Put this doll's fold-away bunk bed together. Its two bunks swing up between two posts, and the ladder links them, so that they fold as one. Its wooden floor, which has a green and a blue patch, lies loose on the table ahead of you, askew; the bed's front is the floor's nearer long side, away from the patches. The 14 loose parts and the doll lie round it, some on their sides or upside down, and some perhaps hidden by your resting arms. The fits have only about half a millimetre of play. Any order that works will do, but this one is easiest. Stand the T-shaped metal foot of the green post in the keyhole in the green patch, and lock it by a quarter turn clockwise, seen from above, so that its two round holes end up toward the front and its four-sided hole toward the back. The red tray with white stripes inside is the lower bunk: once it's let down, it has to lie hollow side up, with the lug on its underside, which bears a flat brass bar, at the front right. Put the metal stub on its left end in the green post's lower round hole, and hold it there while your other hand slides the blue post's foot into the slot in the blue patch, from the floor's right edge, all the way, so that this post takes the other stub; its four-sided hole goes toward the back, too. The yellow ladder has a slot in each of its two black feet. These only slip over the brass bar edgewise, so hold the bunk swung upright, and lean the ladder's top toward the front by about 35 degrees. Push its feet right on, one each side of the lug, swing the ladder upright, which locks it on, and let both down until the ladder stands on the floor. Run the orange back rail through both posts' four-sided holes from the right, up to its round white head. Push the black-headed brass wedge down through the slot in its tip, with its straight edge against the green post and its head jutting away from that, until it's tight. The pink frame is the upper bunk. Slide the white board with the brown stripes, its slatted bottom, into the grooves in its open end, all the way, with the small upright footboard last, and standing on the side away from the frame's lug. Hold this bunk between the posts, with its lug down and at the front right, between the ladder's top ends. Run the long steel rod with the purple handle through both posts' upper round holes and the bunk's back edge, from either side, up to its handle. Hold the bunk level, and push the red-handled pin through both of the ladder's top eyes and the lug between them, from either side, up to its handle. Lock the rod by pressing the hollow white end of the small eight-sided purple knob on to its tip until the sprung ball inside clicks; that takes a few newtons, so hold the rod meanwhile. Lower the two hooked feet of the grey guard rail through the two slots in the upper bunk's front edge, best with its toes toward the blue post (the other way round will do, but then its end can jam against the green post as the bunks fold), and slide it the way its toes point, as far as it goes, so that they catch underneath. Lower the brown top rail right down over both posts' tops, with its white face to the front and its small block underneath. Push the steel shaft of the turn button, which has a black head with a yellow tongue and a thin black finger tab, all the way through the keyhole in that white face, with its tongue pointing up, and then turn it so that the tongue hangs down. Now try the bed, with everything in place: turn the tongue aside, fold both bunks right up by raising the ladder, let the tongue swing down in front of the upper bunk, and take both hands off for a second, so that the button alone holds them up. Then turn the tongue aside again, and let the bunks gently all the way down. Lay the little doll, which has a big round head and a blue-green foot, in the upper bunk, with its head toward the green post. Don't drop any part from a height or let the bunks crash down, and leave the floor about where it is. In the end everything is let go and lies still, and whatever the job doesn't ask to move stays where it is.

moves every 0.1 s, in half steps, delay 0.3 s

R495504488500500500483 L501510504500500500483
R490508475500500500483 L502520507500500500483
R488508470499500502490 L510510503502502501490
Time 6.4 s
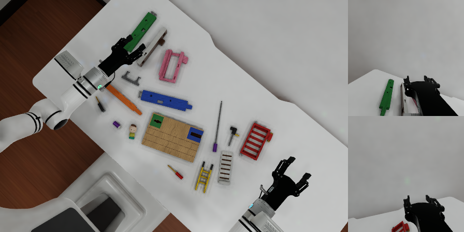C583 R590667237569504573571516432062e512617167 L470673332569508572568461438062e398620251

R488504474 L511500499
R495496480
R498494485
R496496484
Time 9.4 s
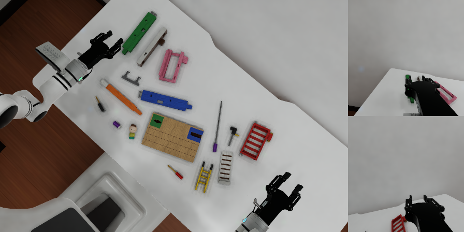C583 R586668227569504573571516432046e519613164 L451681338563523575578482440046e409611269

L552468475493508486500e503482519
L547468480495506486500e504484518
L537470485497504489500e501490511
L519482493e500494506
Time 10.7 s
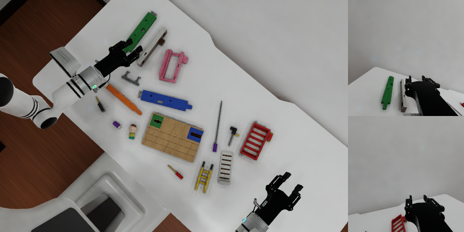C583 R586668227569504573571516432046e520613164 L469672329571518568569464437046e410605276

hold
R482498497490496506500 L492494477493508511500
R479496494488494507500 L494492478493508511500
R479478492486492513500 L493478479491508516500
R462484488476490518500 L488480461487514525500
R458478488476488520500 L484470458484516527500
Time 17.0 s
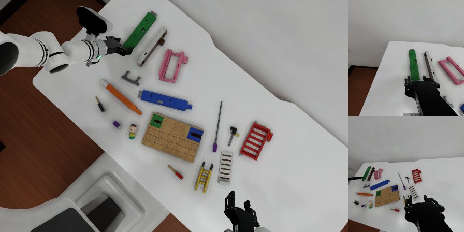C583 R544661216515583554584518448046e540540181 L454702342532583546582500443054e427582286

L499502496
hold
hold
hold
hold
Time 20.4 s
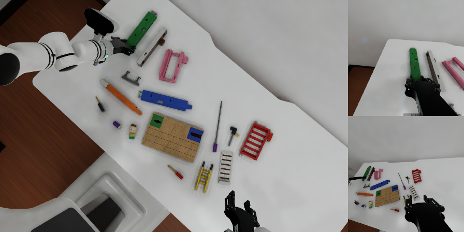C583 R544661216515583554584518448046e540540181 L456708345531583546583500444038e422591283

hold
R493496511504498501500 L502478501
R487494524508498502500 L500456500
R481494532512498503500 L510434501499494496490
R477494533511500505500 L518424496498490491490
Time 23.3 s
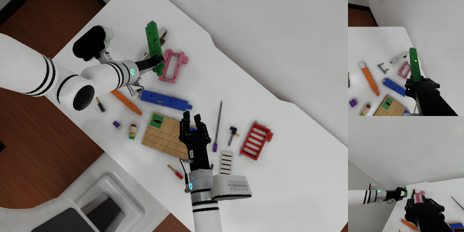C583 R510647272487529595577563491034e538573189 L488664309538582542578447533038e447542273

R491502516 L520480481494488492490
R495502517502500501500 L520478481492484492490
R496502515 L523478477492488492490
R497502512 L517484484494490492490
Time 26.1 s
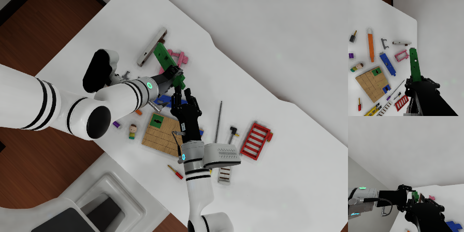C583 R504648288483522596575566498028e531580195 L500651295541582541554443562038e450532262

R496504514
R498502508
R499500504
R499502504
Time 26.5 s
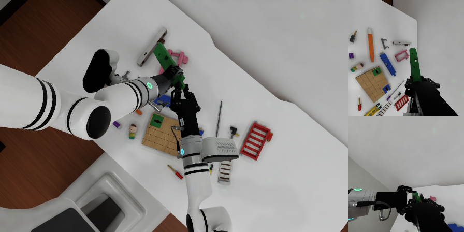C583 R504648291483522596575566498023e529581196 L500651295541582541554443562038e450532262

R499502504500500500493
R499500502500500500493
R499500502500500500480
R499500502500500500484
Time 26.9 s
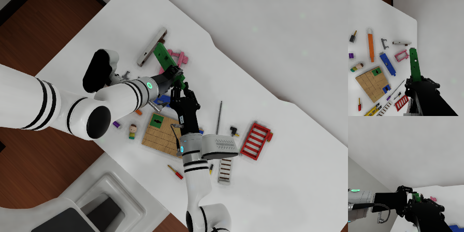C583 R503649292483522596575566498021e529581197 L500651295541582541554443562038e450532262

R499500502500500500490
R500500500500500500490
R500500500500500500490
hold
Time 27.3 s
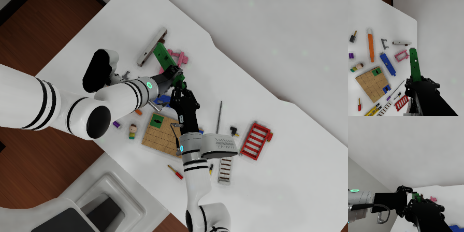C583 R503649292483522596575566498012e528581197 L500651295541582541554443562038e450532262

hold
hold
L501500498500500500514
L501500498500500500507
L500500500500500500505
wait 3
R497500497496496491490 L492482490500500500505
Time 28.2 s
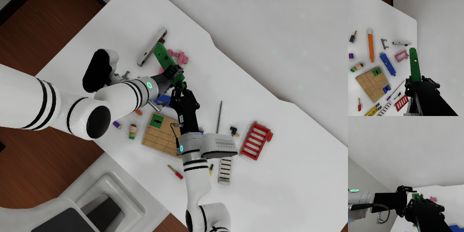C583 R503649292483522596575566498012e528581197 L500651295541582541554443562045e450531262

R491500494493492481490 L482462481500500500505
R491500489490488475490 L473456478501510502500
R491502487489486472490 L462460479505520505500
R489500489489484472490 L461486490506528508500
R489498489487482472490 L468508497506532510500
R489498489487480472490 L465524505505532512500
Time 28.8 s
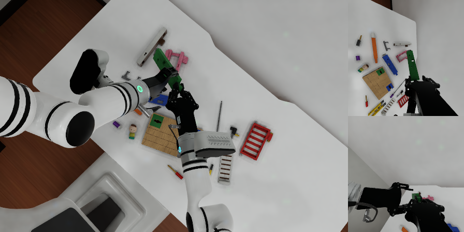C583 R501649291481530594584554500012e529575199 L495646291541583539558444559049e447526262

R489498489487480472490 L465528507505532512500
R489500487486480474490 L465530507506532510500
R489498489486478475490 L465530507506532510500
R489498489486476474490 L462530508506532510500
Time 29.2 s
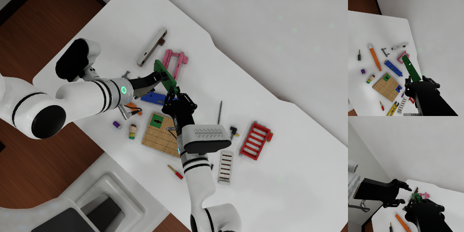C583 R498650288476543587593536508012e527564203 L489647290544584533575446539049e441525268

R489498489488476474490 L465530507504532507500
R489500487485476477490 L463532507504532507500
R489500487485474477490 L462530508506530508500
R492498490488472476490 L464530509507532506500
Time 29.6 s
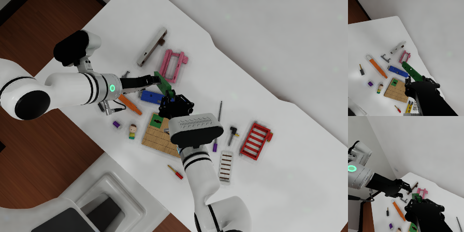C583 R496650285471556578596520521012e523553206 L483653291546585525585450515049e435529277

R492498490487472478490 L466530510507534506500
R492498490487470478490 L464530509507532506500
R492498490489470478490 L465528507507532504500
R489502489489468478490 L465530507507532504500
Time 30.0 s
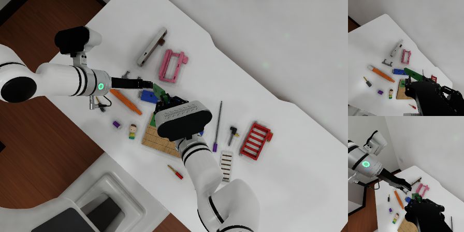C583 R492651282467568565593510537012e518545208 L476659292547586517588454489049e427534285

R485502488489466480490 L464530509507532504500
R483500487491464481490 L465530507508534502500
R485502486490466483490 L462530510508532502500
R485502486490466485490 L460530510508530502500
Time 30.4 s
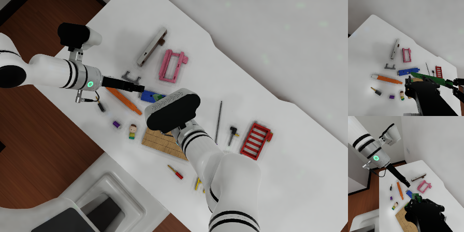C583 R491651279465579551584502554012e510540211 L471664293548587510583458464049e418540290

R485502486489464487490 L462530510508530502500
R485502486491464487490 L464528509506522502500
R485504486493464488490 L464524511505516504500
R485506486492466490490 L476516506503508503500
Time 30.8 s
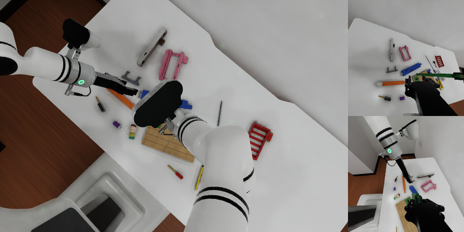C583 R488651277463586536568498573012e500541214 L466669293550586502570461441049e405546294

R488508484492466492490 L481510507
R492518485493470494490 L493502502e490504499
R495526488495476495490
R495524488495482495490 L496502501
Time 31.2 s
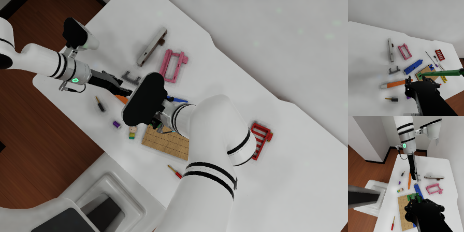C583 R484651274463590522547498588012e496545216 L462673294550587500564463432049e395552295

R498520493497490497490 L496502501
R503518497
R505518497
R504518499
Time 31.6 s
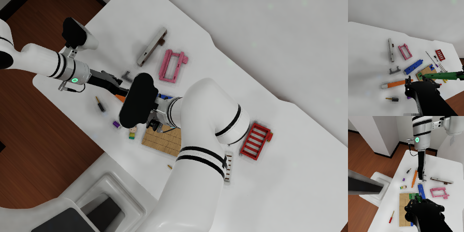C583 R483655272463592513533500595012e496552218 L461673294550587500564463432049e394553295

R504518499
R504512499
R502504499
hold
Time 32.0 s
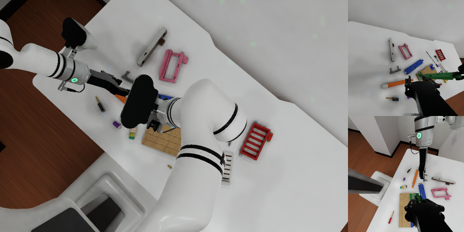C583 R483658272463592512532500595012e496556218 L461673294549587500564463433049e394553295

hold
hold
hold
hold
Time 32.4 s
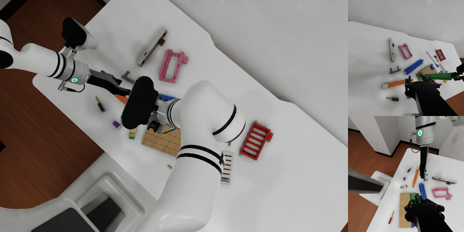C583 R483659271463592512532500595012e496557218 L461673294549587500564463433049e394553295

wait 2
R502504501
R504506501
R502508501
R502510499
R501508498
R501508496
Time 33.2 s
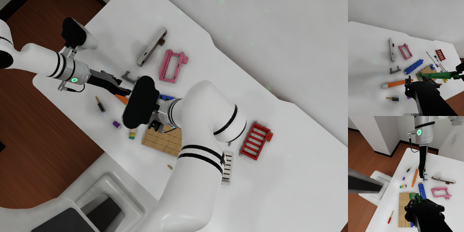C583 R483659272464592513532500595012e497557218 L461673294549587500564463433049e394553295

R501504498
hold
hold
hold
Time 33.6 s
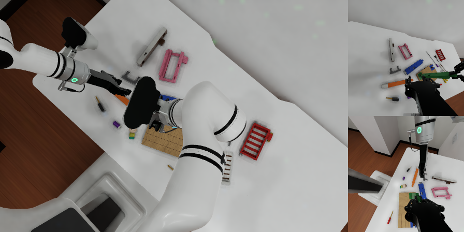C583 R484660272464592512532500595012e497558218 L461673294549587500564463433049e394553295

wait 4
R500502500500498500490
R499502498
R499504498
hold
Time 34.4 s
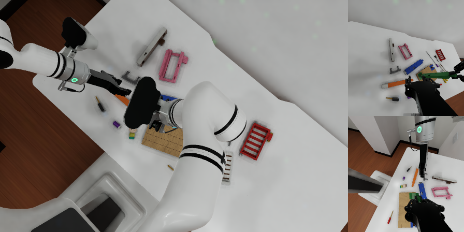C583 R484661272463592512532500595012e497559218 L461673294549587500564463433049e394553295

R498502501
R498504501
R499504502
R500504500
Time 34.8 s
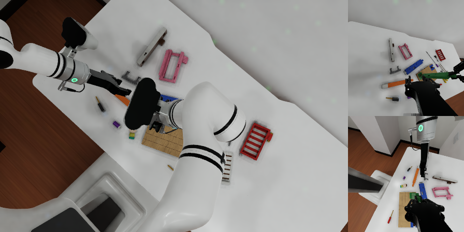C583 R484661271464592512531500595012e497559218 L461673294549587500564463433049e394553295

R500506500
R500508500
R500510500
R500510500
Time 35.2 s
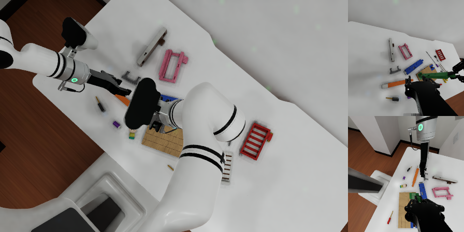C583 R484662272463592512531500595012e497560218 L461673294549587500564463433049e394553295

R500508500
R500506500
hold
hold
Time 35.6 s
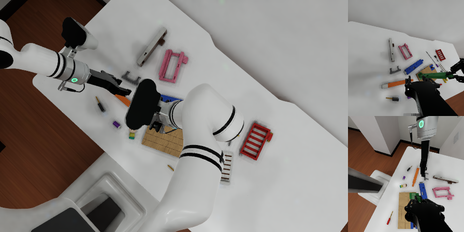C583 R484664272463592512531500595012e498562218 L461673294549587500564463433049e394553295

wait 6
R500500500501504498490
R500500500501510498490
R502500501500518500490
R502500501500524500490
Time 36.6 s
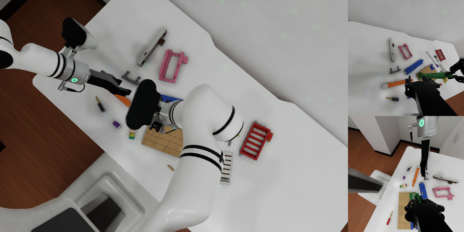C583 R484664272463592512532500595012e498562218 L461673294549587500564463433049e394553295

R502500501500530500490
R502500501501536498490
R502500501501538498490
R502500501501536498490
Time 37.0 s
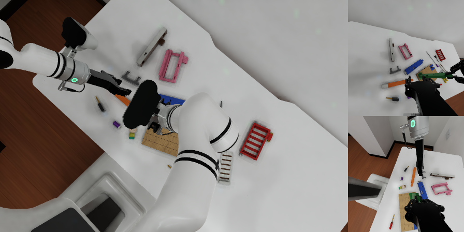C583 R484664272465592517545500589012e495556218 L461673294549587500564463433049e394553295

R502500501500536500490
R502500501500536500490
R502500499500536500490
R502500499501536498490
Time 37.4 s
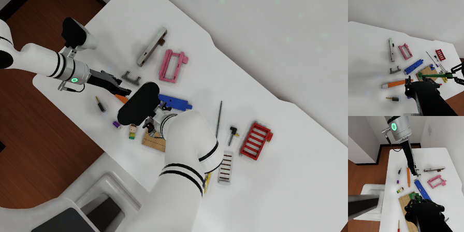C583 R484664272472592526567500574012e490548218 L461673294549587500564463433049e394553295

R502500499501536498490
R502500499500536500490
R502500499500536500490
R501500498499536498490
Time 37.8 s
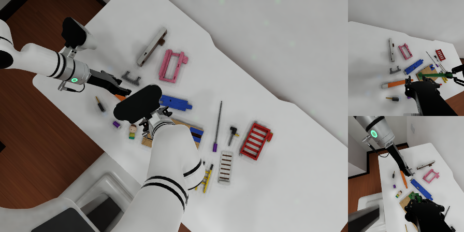C583 R484664272479592533585500553012e486544217 L461673294549587500564463433049e394553295

R501500498499536498490
R499502498501518498490e492494498 Le494504500
R501500498500518500490
R503500497499516502490e498496499 Le496502499
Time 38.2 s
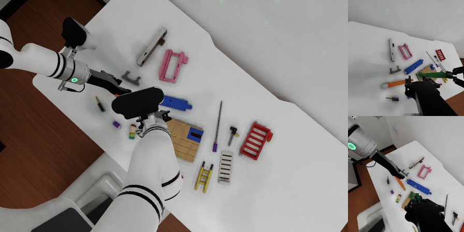C583 R484664273489592537596500527012e481542216 L461673294549587500564463433049e394553295

Re506496500 Le496502499
R501500498498516499490
R501500498498516499490e490498497 Le498502499
R494502498e513496499 Le498502499
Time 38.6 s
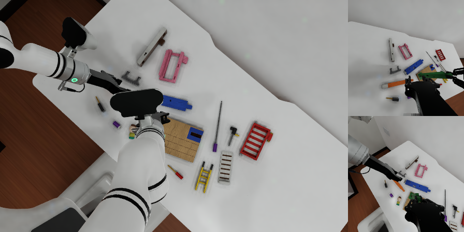C583 R484664273494592539599500516012e479541216 L461673294549587500564463432049e393553295

Re520496501 Le498502499
Re515498500 Le498502499
Re513498499 Le498502499
R501500496500516500490
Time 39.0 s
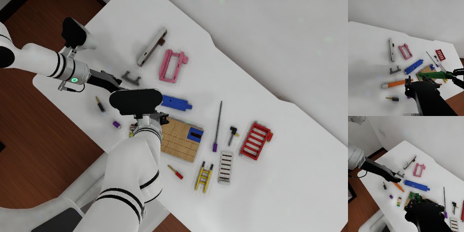C583 R484664273497592538600500509012e479540216 L461673294549587500564463433049e393553295

R501500496500516500490e478500498 Le500500500
Re492500500 Le500500500
Re506498500 Le500500500
Re508498500 Le500500500
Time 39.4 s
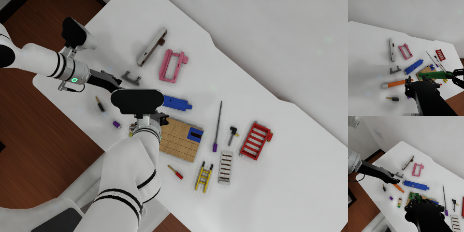C583 R485664273499592539600500503012e479540216 L461673294549587500564463433049e393553295

Re508498500 Le500500500
Re508500500 Le500500500
Re508500500 Le500500500
Re508500500 Le500500500
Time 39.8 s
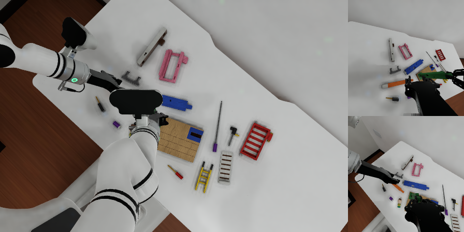C583 R485664273499592539600500502012e479540216 L461673294549587500564463433049e393553295

Re508500500 Le500500500
Re508500500 Le500500500
Re508500500 Le500500500
R500500500500516500490
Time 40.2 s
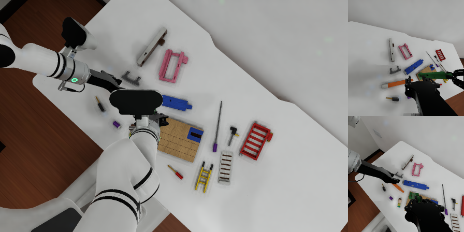C583 R485664272499592539600500502012e480540216 L461673294549587500564463433049e393553295

R500500500500516500490e471504498 Le500500500
R496500501e492502500 Le500500500
Re506500502 Le500500500
Re506500502 Le500500500
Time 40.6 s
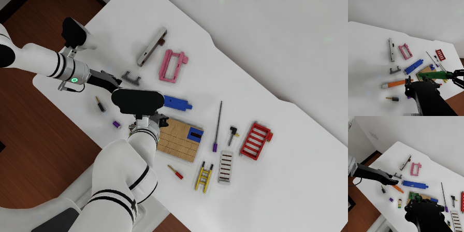C583 R485664272502592538600500495012e478540216 L461673294549587500564463433049e393553295

Re506500502 Le500500500
Re506500502 Le500500500
Re506500502 Le500500500
Re506500502 Le500500500
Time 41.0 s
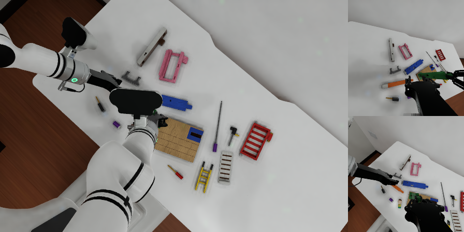C583 R485664272502592538600500495012e478540215 L461673294549587500564463433049e393553295

Re506500502 Le500500500
Re506500502 Le500500500
Re506500502 Le500500500
hold
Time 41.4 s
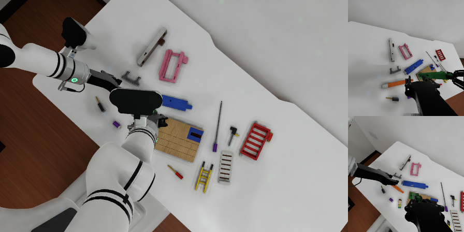C583 R485664272502592538600500495012e478540216 L461673294549587500564463433049e393553295

hold
hold
hold
R499500502501508502490
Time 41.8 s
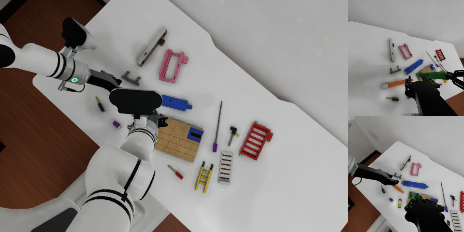C583 R485664272502592538600500495012e479540216 L461673294549587500564463433049e393553295

R499500502501508502490
hold
hold
hold
R498502499500504500508
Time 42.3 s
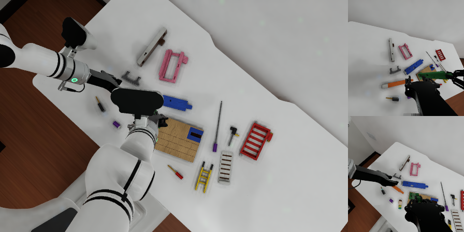C583 R485664272503592539600500492012e478540216 L461673294549587500564463433049e393553295

R498502499501508502500
R498500499502514507500
R498500499502520509500
R496500499504522509500
R494500498504522509500
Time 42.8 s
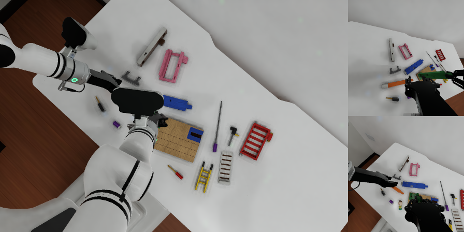C583 R485664273503592539599501489012e478540216 L461673294549587500564463433049e393553295

R494500500502520509500
R492500500502516509508
R494500500503510505500
R494500500501508504500
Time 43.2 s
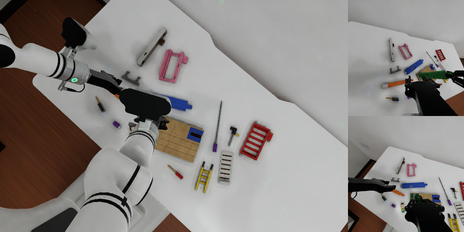C583 R486664273505591541596507474013e478540216 L461673294549587500564463433049e393553295

R494500500
R494500500
R494500500
R494500500
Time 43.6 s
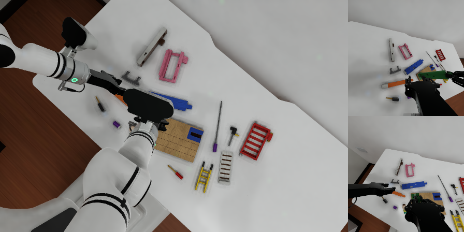C583 R486664273505591541594510467013e478540216 L461673294549587500564463433049e393553295

R494500500
R494500500
R496500501
hold
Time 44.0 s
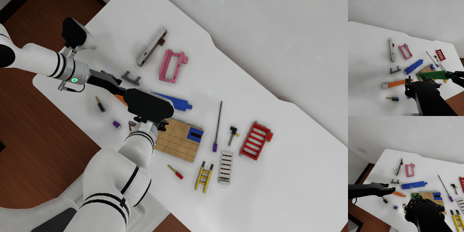C583 R485664273505591541594510467013e478540216 L461673294549587500564463433049e393553295

hold
hold
R500500500500500500514
R500500500500500500507
